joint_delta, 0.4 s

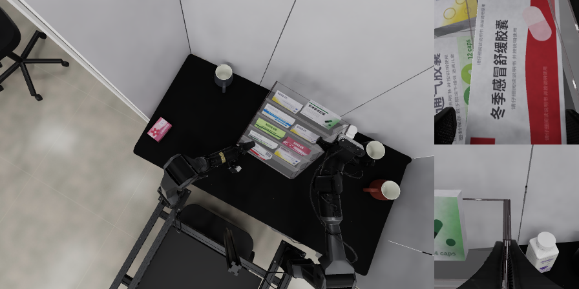R joints 29 97 -93 -51 43 59, 477 -159 313, 90 -8 -42, -9 -100 0, 2. L joints -23 107 -25 18 -66 94, 350 101 72, 77 -60 -21, -9 21 -97, 80. Camera 136 145 1065, 15 8 -98, 47 -88 0

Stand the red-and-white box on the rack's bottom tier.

R500500500500500500498 L528441573529495497501
